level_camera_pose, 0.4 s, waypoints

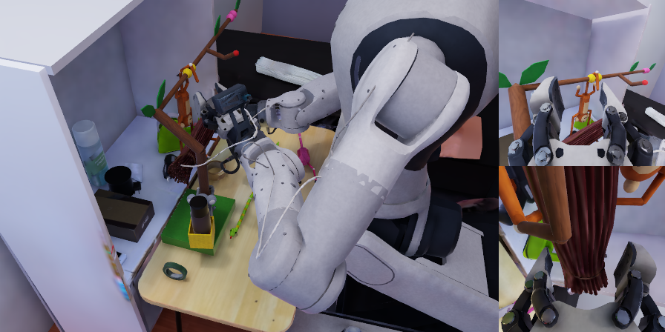R -116 791 1041, -96 20 17, -18 -98 12, 88. L -95 560 828, -60 -37 71, 79 -13 60, 51. Camera 957, 0 69 73, 100 0 0
R471698510404520517482402512088 L476640457440463571579487560051

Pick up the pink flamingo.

R486696508404520517482402511060 L476640457440463571579487560052
